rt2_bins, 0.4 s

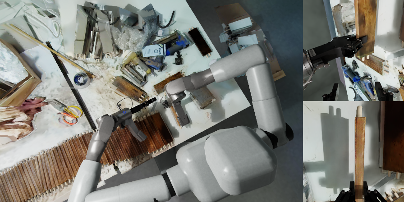R 293 25 82, -8 0 -100, 0 100 0, 14. L 341 124 166, 13 -84 -52, 3 53 -85, 69. Camera 179 185 1209, 16 -7 -99, -41 -91 0

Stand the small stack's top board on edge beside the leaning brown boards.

0 127 127 107 128 128 128 255 128 128 128 128 128 128 0
